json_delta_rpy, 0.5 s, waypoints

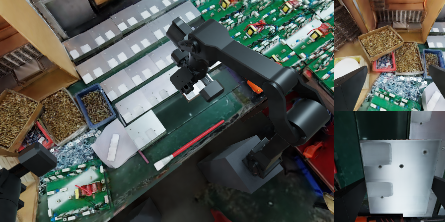R 326 -234 100, -1 -3 -100, 100 2 -1, 81. L 355 267 272, 75 2 -66, 2 -100 -1, 86. Camera 145 -3 747, 22 -15 -96, -56 -83 0

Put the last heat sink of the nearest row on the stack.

{"right": {"position": {"x": -6.8, "y": 153.5, "z": 7.3}, "rotation": {"roll": -1.6, "pitch": 0.1, "yaw": 0.9}, "grip": 0.77}, "left": {"position": {"x": 0.1, "y": 0.0, "z": 0.2}}}
